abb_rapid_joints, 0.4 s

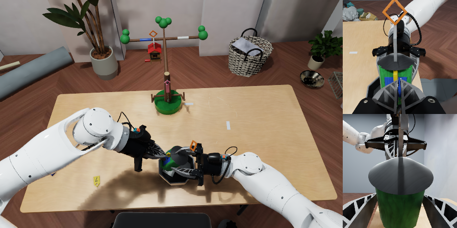R joints -60 -46 29 -78 63 -31 63, 362 -15 191, 2 98 20, 100 -2 0, 56. L joints 24 -29 -15 -112 -48 30 -47, 354 21 232, -2 -76 -65, -100 2 1, 0. Camera 5 -15 974, 57 1 -82, 1 -100 -1
T_ROB_R: MoveAbsJ [-60.2,-46.0,28.8,-78.2,63.4,-31.4,63.2], vmax, fine, tool0;
T_ROB_R: g_MoveTo 55.8;
T_ROB_L: MoveAbsJ [23.5,-29.1,-15.3,-112.2,-48.0,29.7,-47.3], vmax, fine, tool0;
T_ROB_L: g_MoveTo 0.0;

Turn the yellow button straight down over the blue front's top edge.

T_ROB_R: g_MoveTo 15.5;
T_ROB_L: MoveAbsJ [23.4,-27.9,-15.6,-112.7,-48.2,29.4,-48.1], vmax, fine, tool0;
